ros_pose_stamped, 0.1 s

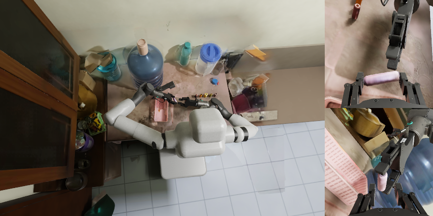R 321 42 156, 20 98 5, 48 -15 86, 31. L 336 81 156, -11 -75 -65, -93 -14 33, 56. Camera -104 215 1419, 29 -3 -96, -8 -100 0
right_pose: {position: {x: 0.3214, y: 0.0415, z: 0.1556}, orientation: {x: -0.243, y: -0.643, z: -0.717, w: 0.118}}
right_gripper: {position: 0.0314}
left_pose: {position: {x: 0.3364, y: 0.0812, z: 0.1563}, orientation: {x: 0.730, y: -0.539, z: 0.196, w: 0.372}}
left_gripper: {position: 0.0561}

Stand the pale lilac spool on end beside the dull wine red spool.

right_pose: {position: {x: 0.3212, y: 0.0420, z: 0.1541}, orientation: {x: -0.244, y: -0.645, z: -0.714, w: 0.118}}
right_gripper: {position: 0.0316}
left_gripper: {position: 0.0443}
